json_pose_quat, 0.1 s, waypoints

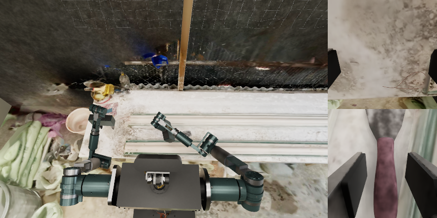R 423 -76 42, 12 -48 -87, -97 -24 0, 35. L 434 412 132, 2 -1 -100, -4 -100 1, 80. Camera -103 -35 1325, 50 3 -86, 3 -100 -2
{"right": {"position": [0.423, -0.076, 0.042], "rotation": [0.160, 0.761, -0.595, 0.201], "gripper": 0.035}, "left": {"position": [0.434, 0.412, 0.132], "rotation": [0.006, 1.000, -0.019, 0.012], "gripper": 0.080}}

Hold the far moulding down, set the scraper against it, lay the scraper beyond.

{"right": {"position": [0.424, -0.077, 0.036], "rotation": [0.162, 0.756, -0.603, 0.197], "gripper": 0.034}}
